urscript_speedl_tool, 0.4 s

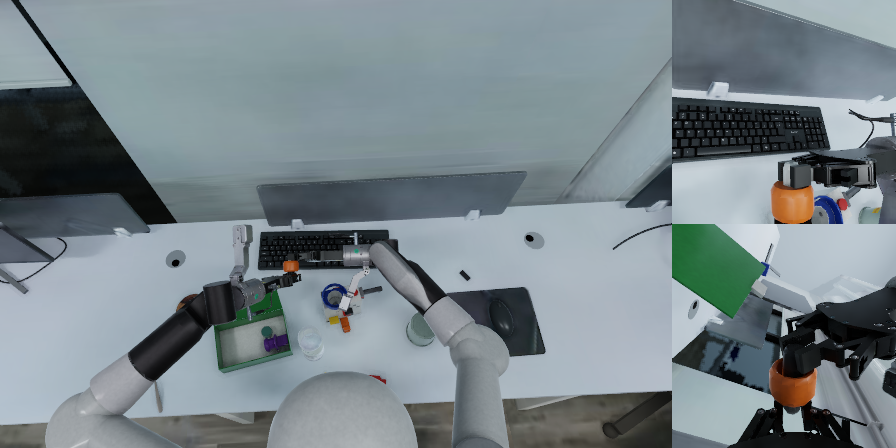R -137 991 467, -100 0 -3, 1 -93 -37, 16. L -147 1003 416, 46 71 53, 88 -46 -14, 18. Camera 1252, -2 87 50, 100 2 0

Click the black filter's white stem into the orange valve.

speedl(in_tool([-0.002, 0.001, -0.002, 0.00, 0.00, 0.00]), a=5) # right
rq_move(255) # right
speedl(in_tool([-0.006, 0.006, 0.005, -0.02, -0.04, 0.02]), a=5) # left
rq_move(255) # left
